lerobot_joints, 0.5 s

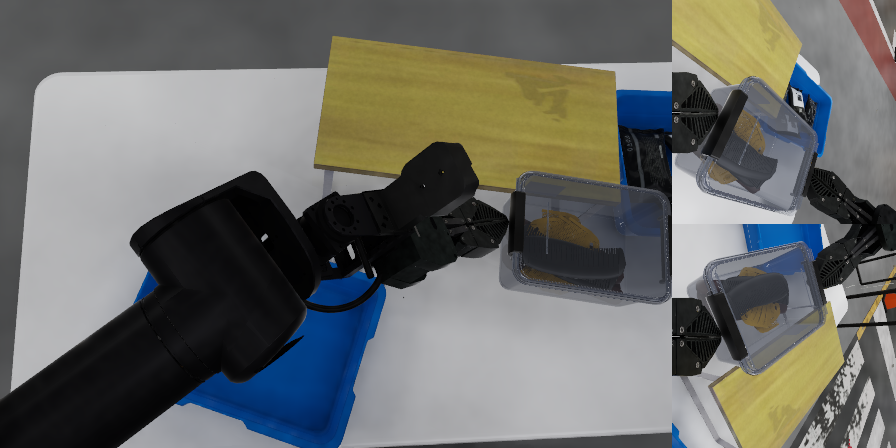R joints -24 -80 32 -119 -64 28 25, 481 -200 258, 43 67 -61, 84 -54 -1, 0. L joints -69 53 -71 -107 63 37 -21, 508 16 263, 30 -75 -59, -93 -37 0, 0. Camera 294 210 869, 33 -4 -94, 0 -100 4
{"right_j1.pos": -24.2, "right_j2.pos": -80.2, "right_j3.pos": 31.5, "right_j4.pos": -119.4, "right_j5.pos": -64.2, "right_j6.pos": 27.8, "right_j7.pos": 25.4, "right_grip.pos": 0, "left_j1.pos": -69.0, "left_j2.pos": 53.2, "left_j3.pos": -70.6, "left_j4.pos": -107.0, "left_j5.pos": 62.6, "left_j6.pos": 37.2, "left_j7.pos": -21.4, "left_grip.pos": 0}

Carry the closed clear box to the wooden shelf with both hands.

{"right_j1.pos": -37.6, "right_j2.pos": -62.1, "right_j3.pos": 33.7, "right_j4.pos": -112.3, "right_j5.pos": -58.5, "right_j6.pos": 42.6, "right_j7.pos": 22.9, "right_grip.pos": 0, "left_j1.pos": -71.4, "left_j2.pos": 49.5, "left_j3.pos": -69.7, "left_j4.pos": -95.7, "left_j5.pos": 61.1, "left_j6.pos": 35.9, "left_j7.pos": -25.6, "left_grip.pos": 0}
